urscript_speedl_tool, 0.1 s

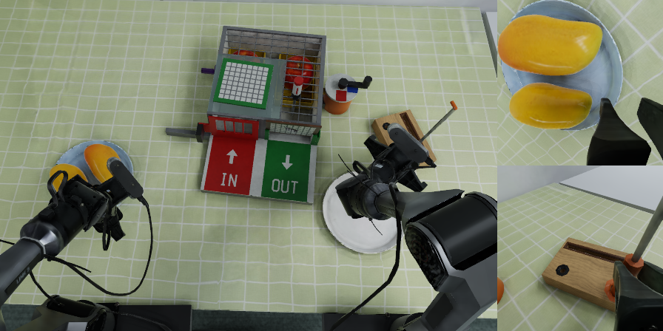R 339 767 350, 68 44 60, 65 2 -76, 17. L -296 791 232, -18 95 26, 61 31 -73, 32. Camera 850, 0 92 38, 100 0 0

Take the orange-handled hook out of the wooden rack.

speedl(in_tool([0.119, -0.014, -0.058, 0.34, 0.02, -0.12]), a=5) # right
rq_move(255) # right
speedl(in_tool([0.080, -0.035, -0.007, -0.09, 0.06, -0.57]), a=5) # left
rq_move(174) # left
